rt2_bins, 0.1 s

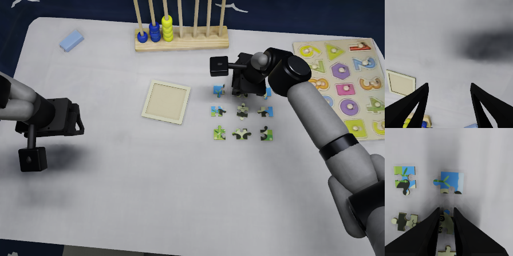R 536 -70 15, -1 33 -94, 100 0 -1, 19. L 381 311 124, -1 -17 -98, 0 98 -17, 60. Camera 163 34 777, 33 1 -94, 1 -100 -1

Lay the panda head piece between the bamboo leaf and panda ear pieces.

0 128 128 133 128 128 128 198 128 128 128 128 128 128 85
